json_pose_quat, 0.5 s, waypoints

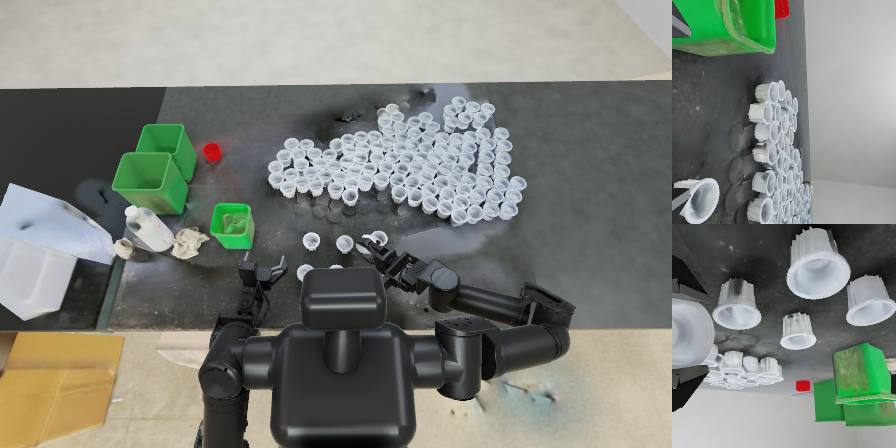R 385 -73 105, 63 66 -42, 35 25 90, 52. L 362 234 124, 96 -13 -26, -13 -99 0, 107. Camera -91 0 1195, 46 1 -89, 0 -100 -2
{"right": {"position": [0.385, -0.073, 0.105], "rotation": [0.180, 0.344, 0.769, 0.508], "gripper": 0.052}, "left": {"position": [0.362, 0.234, 0.124], "rotation": [0.039, 0.793, -0.054, 0.605], "gripper": 0.107}}

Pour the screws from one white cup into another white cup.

{"right": {"position": [0.359, -0.103, 0.103], "rotation": [0.077, 0.480, 0.693, 0.533], "gripper": 0.042}}
